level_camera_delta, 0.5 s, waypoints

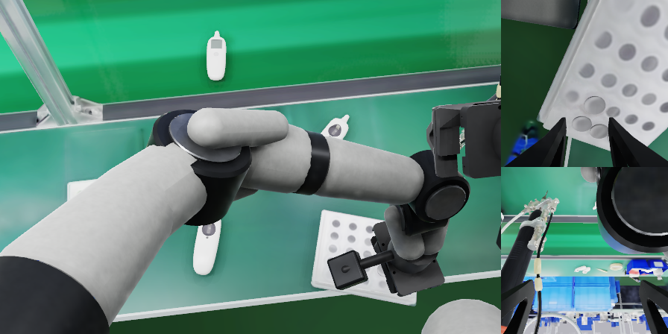R 237 498 292, -7 83 56, -99 0 -12, 89. L 215 801 231, 2 100 4, -27 -3 96, 36. Camera 860, 0 89 45, 100 0 0

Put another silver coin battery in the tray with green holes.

R500500500500500500501 L497502501501500502501
